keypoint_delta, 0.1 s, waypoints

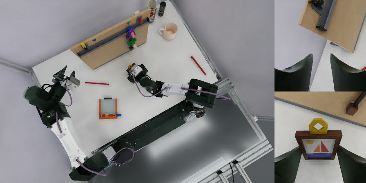R -22 881 248, -62 28 73, 72 -16 68, 72. L -321 650 183, 37 24 90, 61 67 -43, 36. Camera 958, 1 99 12, 100 -1 0

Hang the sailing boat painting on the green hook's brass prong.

R509513541542440558494465491 L500500500497498502503504498
